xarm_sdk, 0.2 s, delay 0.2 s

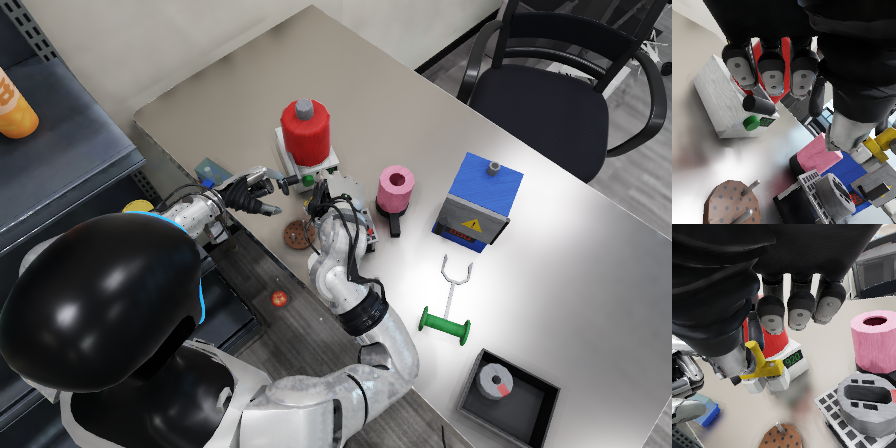R 331 -48 164, 2 72 -70, -100 5 3, 11, tips 15 -91 134, 14 -116 132, 15 -88 86, 26 -92 78, 38 -100 70. L 331 11 135, -1 -90 -43, 100 -3 3, 28, tips 5 82 131, 5 127 130, 11 95 81, 26 99 78, 41 102 69. Camera 1 -184 781, 43 13 -89, 28 -96 0
right.set_servo_cartesian([331.1, -47.9, 163.8, 177.3, 45.7, -95.0])
right.set_gripper_position(107)
right.move_thumb(14.9, -90.9, 133.7)
right.move_index(13.7, -115.7, 132.1)
right.move_middle(14.9, -87.8, 85.6)
right.move_ring(26.3, -92.4, 77.9)
right.move_little(38.0, -100.1, 69.8)
left.set_servo_cartesian([330.9, 10.6, 134.8, 176.3, 64.5, 85.2])
left.set_gripper_position(264)
left.move_thumb(4.8, 82.4, 130.6)
left.move_index(5.4, 127.4, 130.2)
left.move_middle(11.1, 95.0, 81.1)
left.move_ring(26.1, 99.1, 77.7)
left.move_little(40.5, 102.4, 68.6)

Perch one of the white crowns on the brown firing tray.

right.set_servo_cartesian([332.0, -39.6, 164.3, 178.7, 45.7, -92.9])
right.set_gripper_position(0)
right.move_index(13.7, -115.6, 132.0)
right.move_little(38.0, -100.1, 69.7)
left.set_servo_cartesian([334.7, -1.8, 134.6, 181.6, 65.7, 89.4])
left.set_gripper_position(244)
